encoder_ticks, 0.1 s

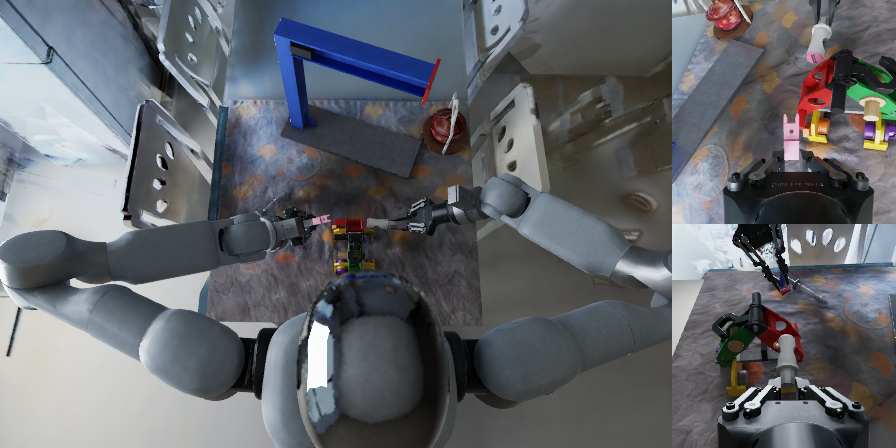R joints 8 21 -74 111 45 -11 -39, 350 -105 131, 3 72 -69, 100 -5 -1, 16. L joints -12 -20 83 -134 -47 40 -4, 356 97 126, 41 -42 -81, -91 -24 -34, 17. Camera -8 28 1217, 31 1 -95, 2 -100 -1
2139,2292,1208,3310,2557,1928,1601,16,1908,1818,2995,525,1508,2507,1999,17

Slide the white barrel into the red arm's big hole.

2131,2330,1191,3279,2505,1952,1589,0,1826,1790,3079,517,1387,2511,1925,0
